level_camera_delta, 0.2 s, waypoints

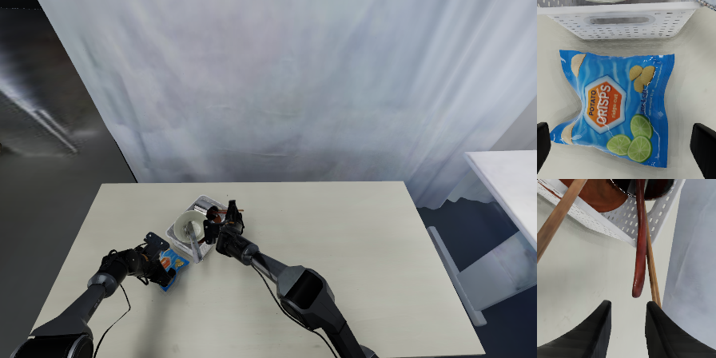R -92 819 521, 0 69 73, -7 -73 68, 23. L -325 857 365, 9 92 39, 86 13 -50, 99. Camera 955, 2 75 66, 100 -3 0

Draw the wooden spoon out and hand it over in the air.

R500499501500501502499 L498492496499499500501
